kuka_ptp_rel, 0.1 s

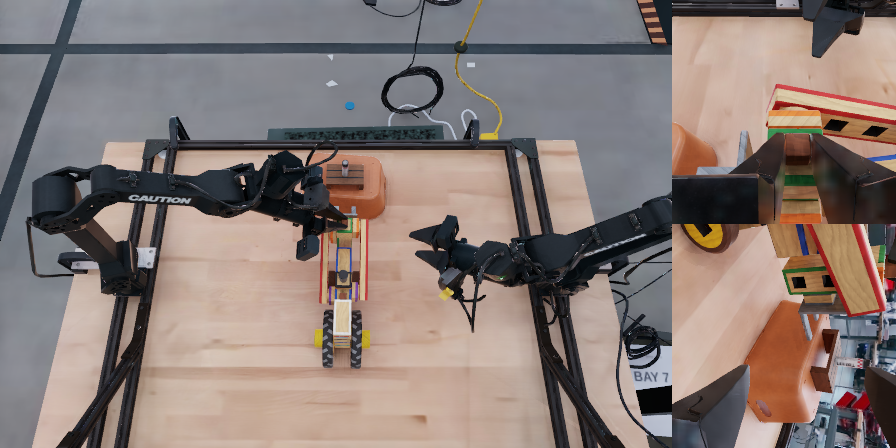R joints 10 59 17 14 34 -66, 46 -158 144, 43 81 -39, 28 29 91, 60. L joints 14 94 61 -3 13 9, 78 -3 182, -2 -82 -57, -100 2 1, 13. Camera -298 -4 1021, 41 1 -91, 0 -100 -1

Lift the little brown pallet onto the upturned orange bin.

R: GRIP(60.0)
L: PTP_REL {A1 -0.36, A2 0.86, A3 -1.32, A4 2.19, A5 -0.39, A6 -0.21}
L: GRIP(0.0)
